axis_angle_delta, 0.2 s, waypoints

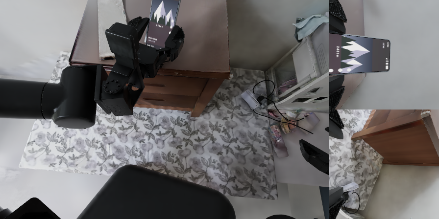R 265 -432 433, 73 33 -60, 42 -91 2, 82. L 521 14 578, 94 -34 -8, -33 -94 4, 73. Camera 163 -2 931, 31 1 -95, 3 -100 0

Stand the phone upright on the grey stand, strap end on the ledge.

left position: -0.2 0.0 -0.7; rotation: 0.49 0.87 -0.06 1.0; gripper: 5.0
